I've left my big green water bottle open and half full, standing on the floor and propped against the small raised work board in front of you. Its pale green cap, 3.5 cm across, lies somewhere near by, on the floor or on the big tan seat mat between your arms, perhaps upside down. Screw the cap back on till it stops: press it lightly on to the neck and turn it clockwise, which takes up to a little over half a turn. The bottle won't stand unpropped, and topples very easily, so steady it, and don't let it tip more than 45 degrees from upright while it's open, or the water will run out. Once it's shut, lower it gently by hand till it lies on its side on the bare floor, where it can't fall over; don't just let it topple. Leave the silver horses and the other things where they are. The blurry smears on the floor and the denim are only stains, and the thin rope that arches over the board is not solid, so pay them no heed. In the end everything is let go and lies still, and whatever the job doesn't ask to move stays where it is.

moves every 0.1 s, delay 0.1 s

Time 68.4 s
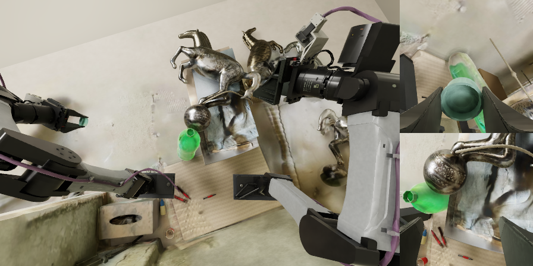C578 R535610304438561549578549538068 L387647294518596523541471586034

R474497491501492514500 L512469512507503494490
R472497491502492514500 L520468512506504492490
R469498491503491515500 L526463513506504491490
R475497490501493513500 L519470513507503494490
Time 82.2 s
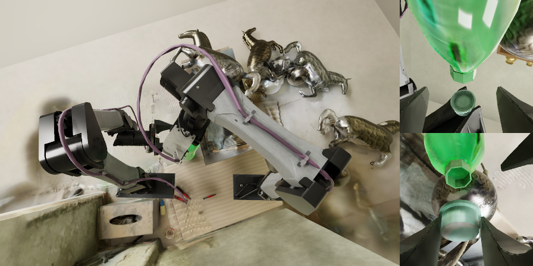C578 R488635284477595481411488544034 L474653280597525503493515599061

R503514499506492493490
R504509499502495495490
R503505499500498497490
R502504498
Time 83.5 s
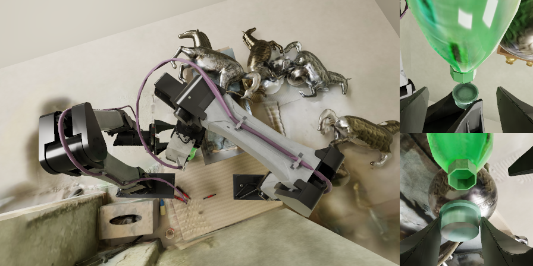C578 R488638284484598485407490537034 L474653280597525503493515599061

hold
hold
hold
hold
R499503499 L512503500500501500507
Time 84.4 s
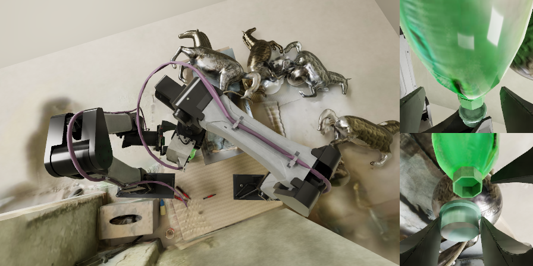C578 R488641283485597483407492536034 L481658279596528501498505600067

R496507499 L515492505489495497500
R496506499 L512493504487495497500
R497506499 L510494504487496497500
R497506499501501500490 L509494503488497497500
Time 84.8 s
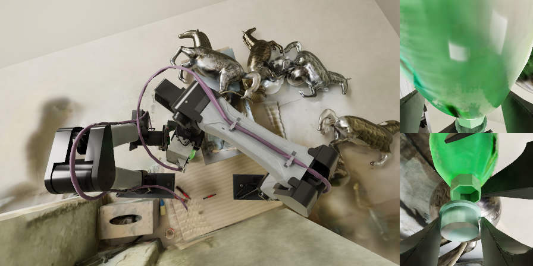C578 R488643282485597483407492535034 L485658279596527502496506600067

R497504499 L506494503490497497500
R497505499 L504494502491497498500
R497506500 L503495501493498498500
R498507500502503500490 L502495501495499498500
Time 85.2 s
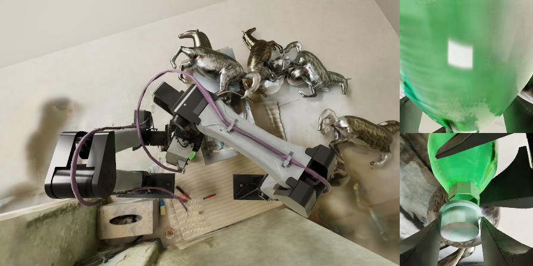C578 R487645281486597483406492534034 L487658280596526502494512599067

R498504500502503500490 L501495500496499498475
L501495500498499499475
R500499502 L501495500499500499481
R500498503 L501495500499500499484
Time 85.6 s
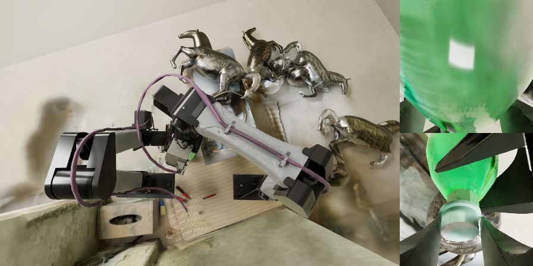C578 R486646281486597483407492535034 L487658280597526502494515599059

R500498503 L501495500500500499486
R500498503 L500495500500500499486
R500498502 L500496500500500499487
R501498502 L501496501
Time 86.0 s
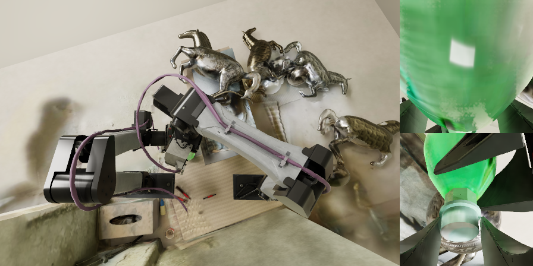C578 R486646281485598484407492536034 L487657280596527503493516599056

R501498501 L501497501
R500498501 L500497500
L500498500
L500498500
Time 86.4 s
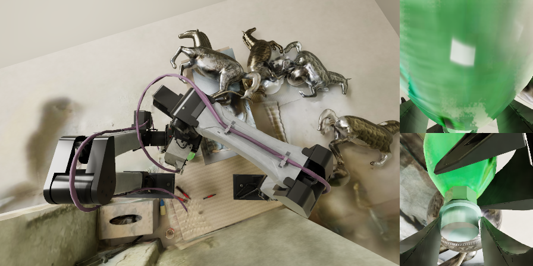C578 R486646281486598485407492537034 L487657280596527503493516598054

L501498501
L501498500
L500498500
L500498500
L500498500
L501498500
L500498500
L500498500
L500498500
L500498500
L501498500
R499501500 L500498500
R498502499 L500498500
R499506498 L500498500
R499510497 L500498500
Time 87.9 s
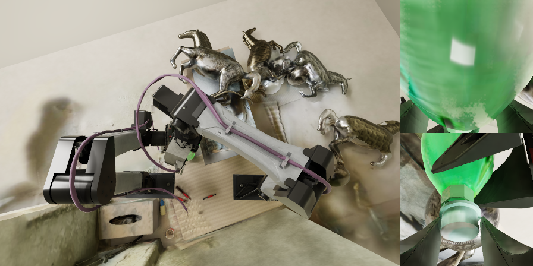C578 R486646282484598486407491537034 L487657280596527503493516598054

R500513496 L500498500
R499514496 L500498500
R498513498 L500498501
R498511499 L500498501
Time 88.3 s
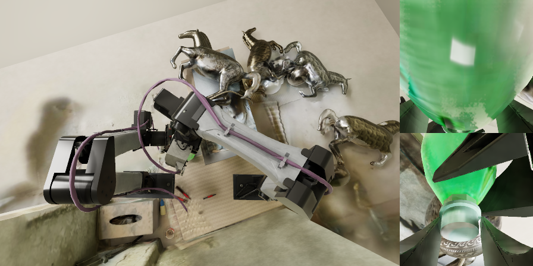C578 R486649281485598486407491536034 L487657280596527503493516598054

R498512499 L501498500
R498513498 L500498501
R498511499
R498509499496516496490
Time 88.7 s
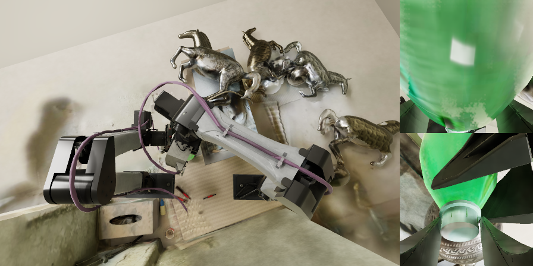C578 R486651281484598486408490537034 L487657280596526503493516598054

R499509499493531494490 L501498500
R499509499491544492490 L501498500
R499508499490551491490
R499508499489555490490
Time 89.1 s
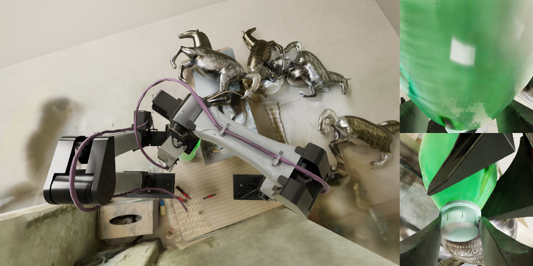C578 R486651280484598486425497566034 L487657280596526503493516598054

R499508499489556490490
R498508498488557490490
R498508498488557491490
R498508498488558491490
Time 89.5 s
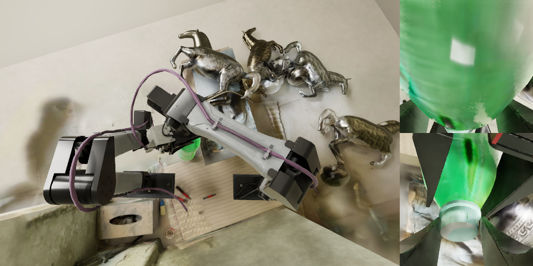C578 R486651280485598487463506593034 L487657280596526503493516598054

R498508498487558491490
R498508498487559491490
R498508498487560491490
R497508498489545493490
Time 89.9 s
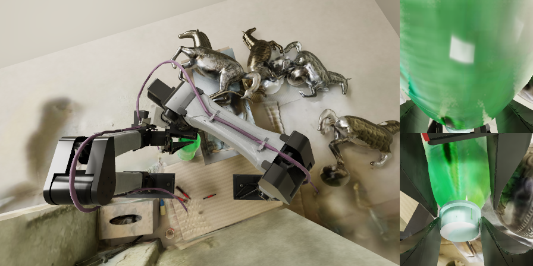C578 R486651280484598487522516596034 L488657280597526503493516599052

R497508498492529494490
R497507498493520496490 L500502499
R496507499494515497490 L500503499
R496507499494512497490 L500504499
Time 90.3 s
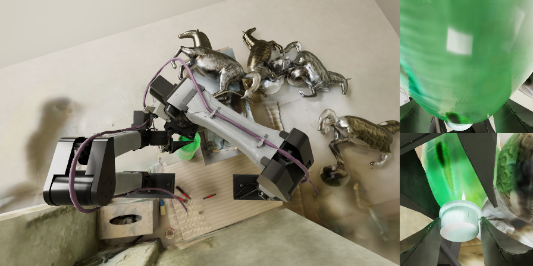C578 R486651280485598488537517591034 L488655280597524503493514599050

R496507499495511497490 L500504500499500501504
R496507499495509498490 L500504500
R497507499496508499490 L501504499
R497507498497506499490 L501505499497501502500
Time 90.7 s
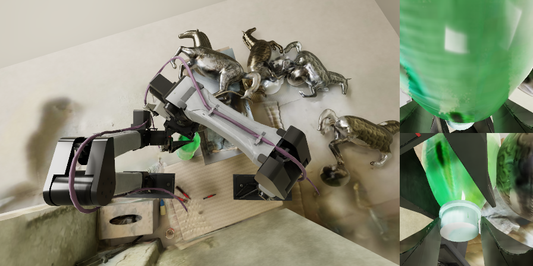C578 R486651280486598486542519589034 L487655281597524504493513599048

R497507498497505499490 L501505498496501502500
R497507498497504499490 L501504499
R497507498498503499490 L501504499
R497507498498502500490 L501504499
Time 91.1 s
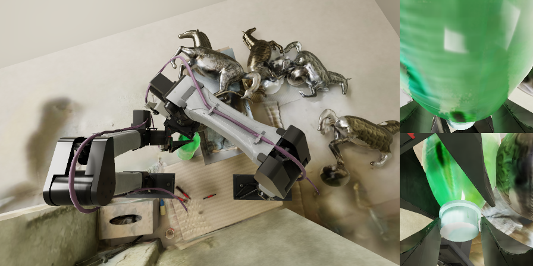C578 R486651280486598486545519587034 L487655281597524503493512599048

R497507498 L501504499
R499504498499500500490 L501504499
R500501499500500500490 L501504499
R500501499500499500514 L501504499
R500501499500499500513 L501504499
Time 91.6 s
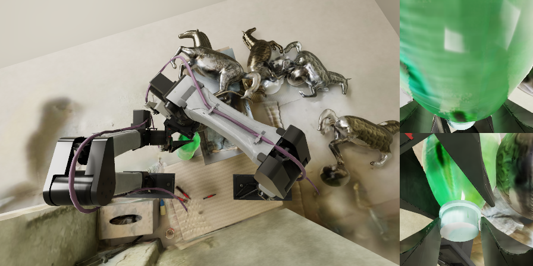C578 R486651280486598486546519587035 L487655281597524503494512599047

R500501499500499500511 L501504499
R499501498500496501500 L501505499
R499501498501494501500 L501505499
R499502498501493501500 L501505499
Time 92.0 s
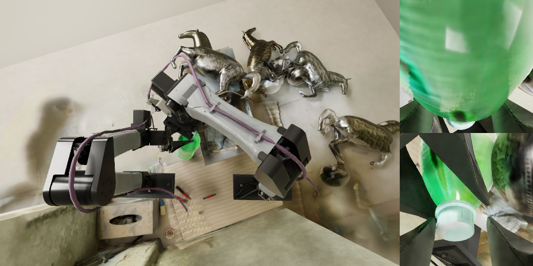C578 R487651281485598486551519584046 L487655280597524503494512599047

R502487500501493501500 L501503500498500501514
R504472502501494501500 L502502500498500501510
R506459506502495501500 L501501500497500501505
R511455512505496503506 L499502501498501507500
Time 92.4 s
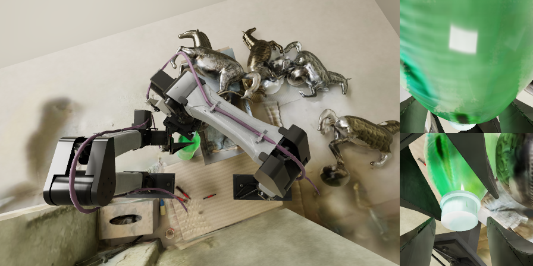C578 R487645280486598484549521585046 L488655280597523501495514599058

R518458516506497504506 L499500502499504512500
R526460517507499503500 L498501505505507516500
R500500500500500500500 L500500500500500500500
R500500500500500500500 L500500500500500500500
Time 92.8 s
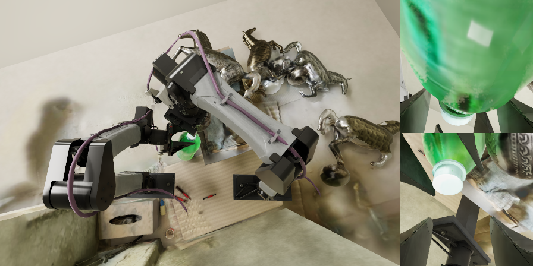C578 R490638283485598485550521584051 L489652279596527495498523597058

R503501497 L499501496493499500500
R508497499 L498501499495499502500
R508497501 L498502504
R508497501 L498503504
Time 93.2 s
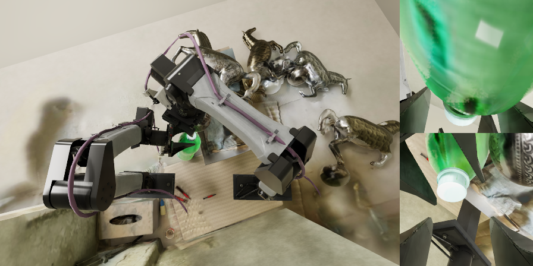C578 R488639283484597484549522585051 L489652278597525494500526597058

R508497501 L498503504501499503500
R508497501 L498503504501499503500
R506497502 L498503504501499503500
R505497502 L498503504
R503497502 L499502503
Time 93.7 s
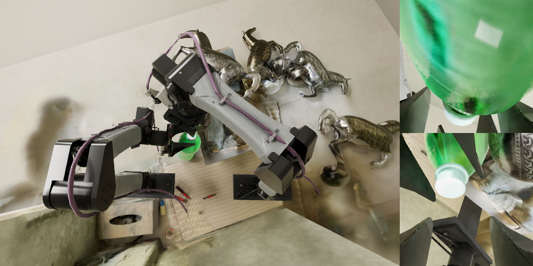C578 R490639282485597483550522584051 L489652278597525494499526597058

R502497502 L499502502
R502497502 L499502501
R501497501
R501498501
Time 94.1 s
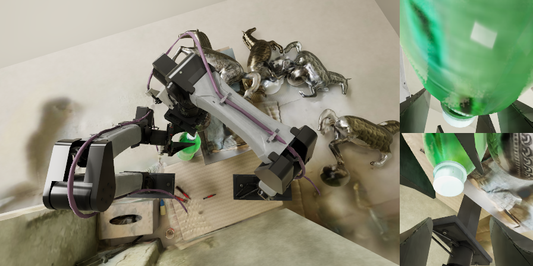C578 R490639283486598483550522584051 L489652278596527494499526597058

R500497501
R500497500
R500497500
R507485504502500502536 L500499500502503505500
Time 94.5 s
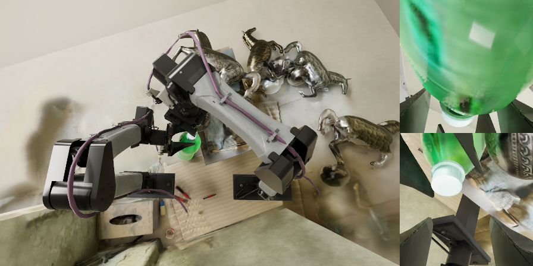C578 R490639283486598484550521584051 L489653278596528494499526597058

R515473507503500503536 L500498501504506510500
R512474509504500504520 L500499501507506509500
R516476512507499506500 L500501500510507511500
R523480513508499507500 L500502497508509513500
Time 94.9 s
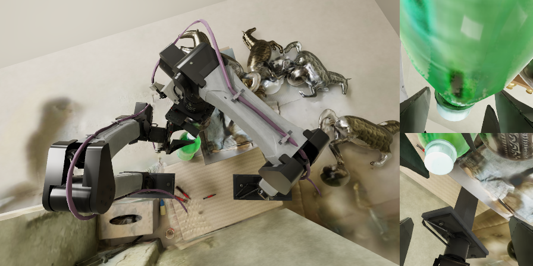C578 R495632285484598487550520584086 L488651279593536491500525597058

R522486511506499505500 L500502497507508511500
R527487510506498504500 L500503497509509512500
R529490510505497504500 L500503496508509514500
R525494508504498503500 L500502497507508512500
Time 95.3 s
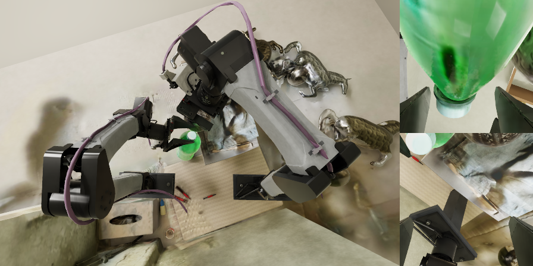C578 R504625290477597495550516585086 L488651279587547487504521598058

R525491508504497504500 L500502498507508512500
R522492507504497504500 L500503496505508512500
R522492507503497504500 L500502497506508512500
R513496502501497503500 L500502498505507509500
